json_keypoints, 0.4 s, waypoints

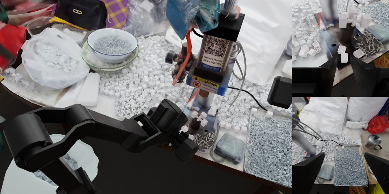R 350 -226 288, 77 0 -64, 0 -100 0, 86. L 306 36 49, 64 -37 -67, -50 -87 0, 28. Camera -113 -6 712, 60 23 -77, 36 -93 0
{"right": {"points": [258.3, -226.8, 365.2, 350.0, -173.5, 288.2, 350.3, -279.3, 287.9]}, "left": {"points": [229.0, 80.6, 129.6, 294.0, 15.3, 49.2, 317.8, 56.7, 49.0]}}

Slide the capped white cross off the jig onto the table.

{"right": {"points": [258.3, -226.9, 365.4, 350.1, -173.6, 288.4, 350.2, -279.6, 288.1]}, "left": {"points": [225.1, 72.0, 148.1, 294.5, -8.2, 81.9, 329.4, 52.9, 81.8]}}
